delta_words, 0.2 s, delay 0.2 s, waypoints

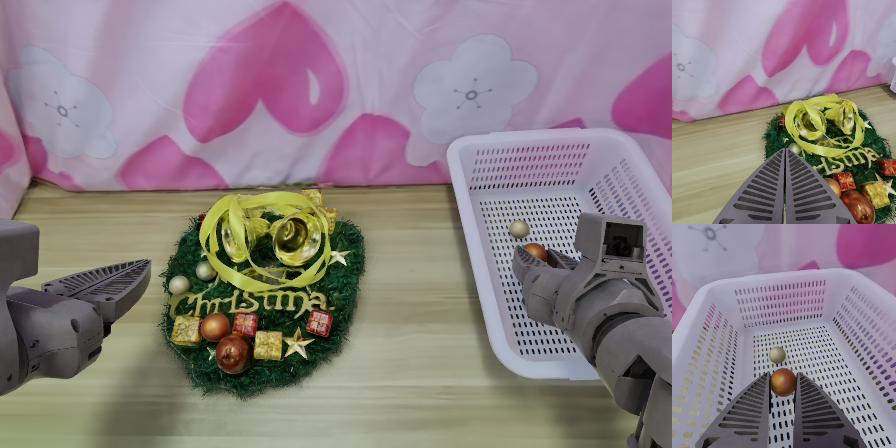R 258 524 279, 11 69 71, 99 0 -15, 33. L -240 416 212, 16 70 70, 97 1 -23, 0. Camera 563, -4 84 54, 100 4 0

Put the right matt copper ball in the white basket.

R left 7 up 43 near 13 tipaway 1 open 23 L left 1 tipaway 0
